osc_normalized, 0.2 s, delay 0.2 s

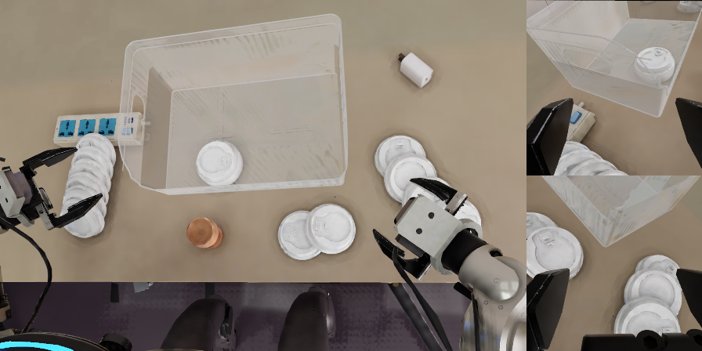R 274 -236 108, 53 63 -56, 83 -53 18, 82. L 287 238 140, 62 -72 -33, -79 -59 -20, 82. Camera 155 -194 705, 24 24 -94, 11 -97 -22

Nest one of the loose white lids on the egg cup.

[-0.024, 0.102, -0.058, 0.071, 0.142, 0.188, -1.00, -0.166, 0.106, -0.105, 0.072, -0.055, 0.229, -1.00]
